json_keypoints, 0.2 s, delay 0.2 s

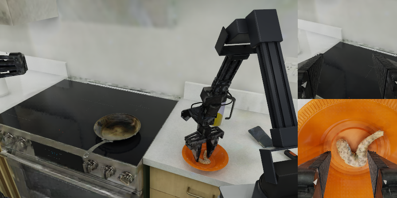R 351 -254 22, 3 0 -100, 35 -94 1, 48. L 303 314 443, 100 6 -3, 6 -100 0, 66. Camera -289 3 627, 88 -8 -48, -9 -100 0
{"right": {"points": [347.4, -254.1, 142.4, 339.1, -222.2, 22.1, 362.8, -286.0, 22.8]}, "left": {"points": [183.6, 307.0, 447.0, 305.8, 271.1, 442.7, 300.9, 356.6, 443.0]}}

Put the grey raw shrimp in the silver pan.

{"right": {"points": [349.7, -256.7, 135.3, 341.9, -226.9, 15.0, 363.4, -286.9, 15.6]}, "left": {"points": [183.6, 306.9, 447.0, 305.7, 271.1, 442.7, 300.9, 356.5, 443.1]}}
